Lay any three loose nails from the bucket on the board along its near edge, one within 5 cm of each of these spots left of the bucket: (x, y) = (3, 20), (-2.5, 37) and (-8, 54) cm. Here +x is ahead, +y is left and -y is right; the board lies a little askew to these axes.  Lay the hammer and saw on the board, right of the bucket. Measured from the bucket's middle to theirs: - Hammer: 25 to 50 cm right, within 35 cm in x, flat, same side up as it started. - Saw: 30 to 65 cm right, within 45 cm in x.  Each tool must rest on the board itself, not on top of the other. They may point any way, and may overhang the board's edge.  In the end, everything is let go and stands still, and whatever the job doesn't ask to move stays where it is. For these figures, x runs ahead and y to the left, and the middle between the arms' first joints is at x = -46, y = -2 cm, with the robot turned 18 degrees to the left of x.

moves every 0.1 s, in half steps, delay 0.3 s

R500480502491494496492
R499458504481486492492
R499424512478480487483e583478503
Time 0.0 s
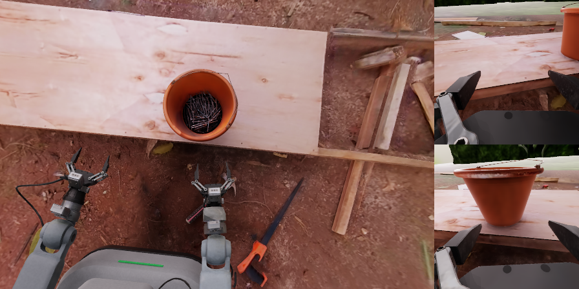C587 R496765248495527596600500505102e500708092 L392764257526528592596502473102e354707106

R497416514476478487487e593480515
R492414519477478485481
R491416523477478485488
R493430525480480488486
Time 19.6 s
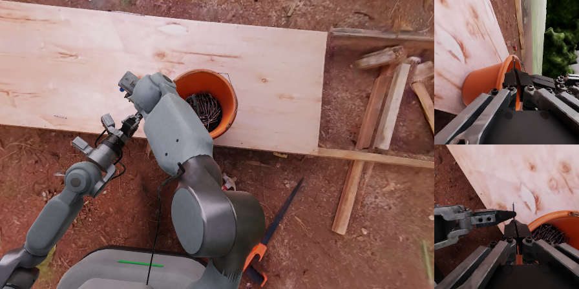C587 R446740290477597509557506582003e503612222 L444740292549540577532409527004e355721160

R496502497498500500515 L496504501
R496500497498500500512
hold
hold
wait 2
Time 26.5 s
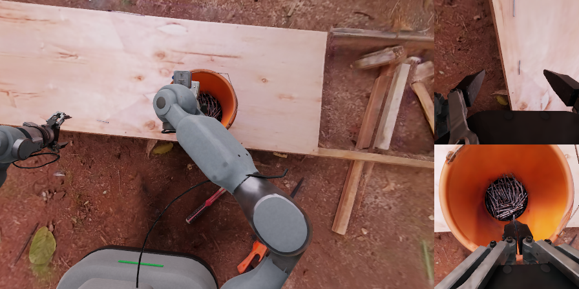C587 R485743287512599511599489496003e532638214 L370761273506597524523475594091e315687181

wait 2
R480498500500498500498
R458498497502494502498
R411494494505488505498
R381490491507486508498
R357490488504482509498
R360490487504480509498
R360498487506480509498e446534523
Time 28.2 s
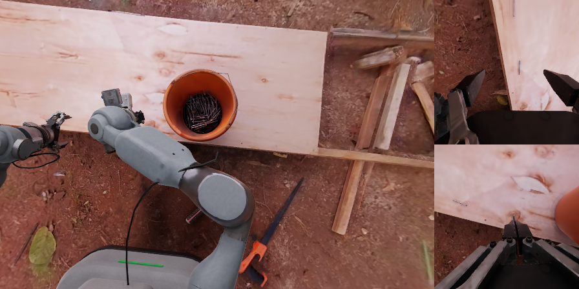C587 R431758284496598521598500520003e507654223 L370761273506597524523475594091e315687181

R506588499
R504554503
R504536499
R500516500500500500514
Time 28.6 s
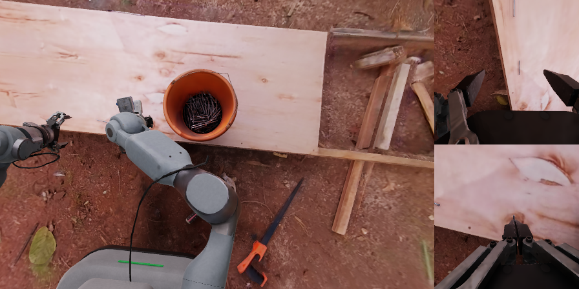C587 R432783284496598521598500520003e501666222 L370761273506597524523475594091e315687181

R498508500500500500512
R496504497500500500509
R496504497
R496504497
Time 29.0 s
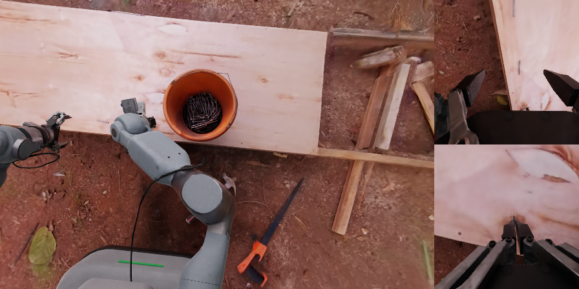C587 R433788285497598521598499519012e498669221 L370761273506597524523475594091e315687181

R496504497
R498504498
R498504498
R498504498
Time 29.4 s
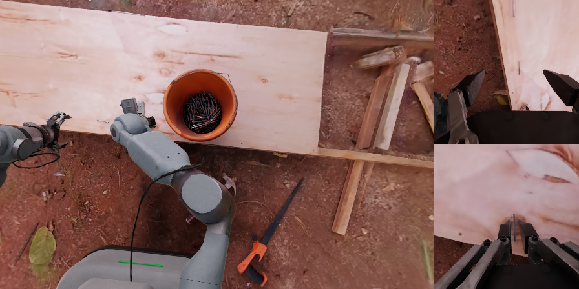C587 R433789285497598521598499519014e498670221 L370761273506597524523475594091e315687181

R496502497
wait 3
R499478496
R497458493
R510434473502508500500
R522426452504516501500
R539456412504526501500
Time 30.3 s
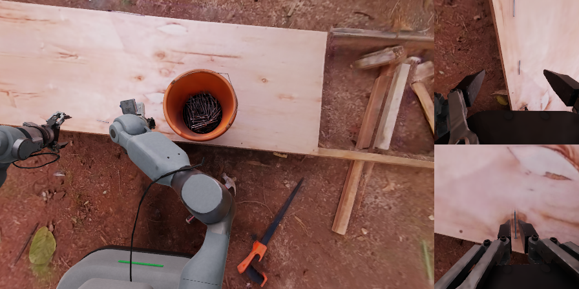C587 R433786283497598520598499519014e502668220 L370761273506597524523475594091e315687181

R548484387504534501500
R558506369502536500500
R562510372504536501500e579544443
R570518380504536501505e575546436
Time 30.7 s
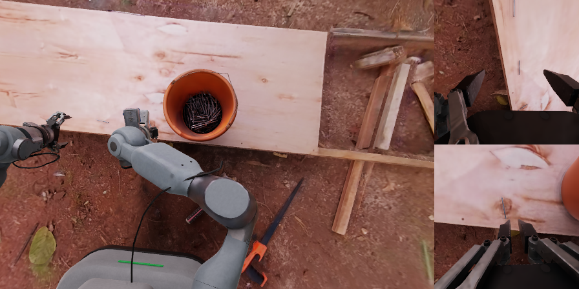C587 R442777270503597524600498499014e515666217 L370761273506597524523475594091e315687181

R574526383502538500505
R581532398502536498511
R588542404502536500508
R598552412502534498514
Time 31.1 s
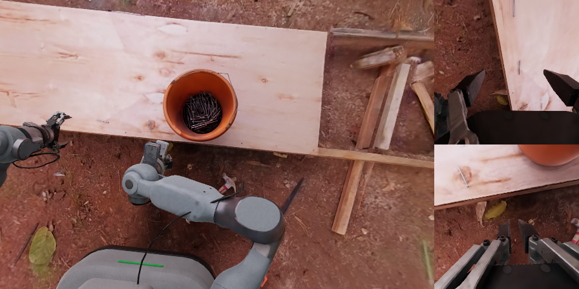C587 R456780250509596526597498474016e529672207 L370761273506597524523475594091e315687181

R599556419502532498510
R600558425502532498516
R605560430502534498512e551526411
R602560434502532498516e546528406
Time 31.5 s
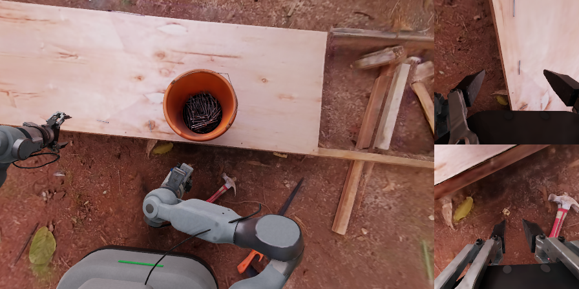C587 R476790231517595526585498448032e542677193 L370761273506597524523475594091e315687181

R599560437502532498511
R575544454502524498511
R556530469502516498506e518512444
R527512489502508500500e510510463
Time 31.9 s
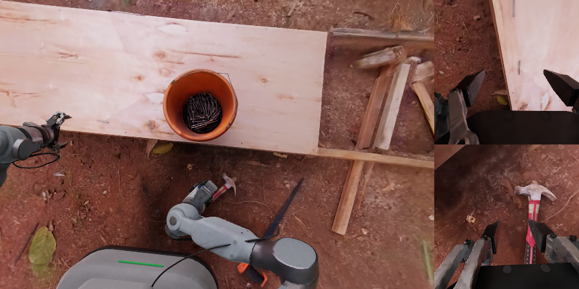C587 R494800219523594524573499432048e550681179 L370761273506597524523475594091e315687181

R512506492
R501498504
R501498504
hold
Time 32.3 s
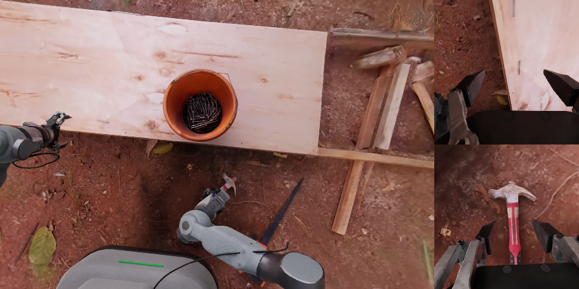C587 R503806213526594522567499425055e553683170 L370761273506597524523475594091e315687181

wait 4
R501520494
R499542487
R497562483
R499572485e473548474
R504556491e480542469
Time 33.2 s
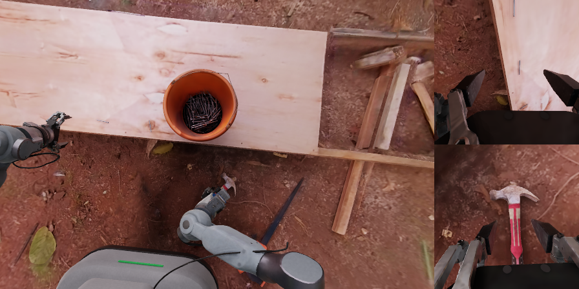C587 R503808214525594523566500425055e552684170 L370761273506597524523475594091e315687181

R506538491
R502516500500500500460
R500508500500498500460
R498504500500498500460
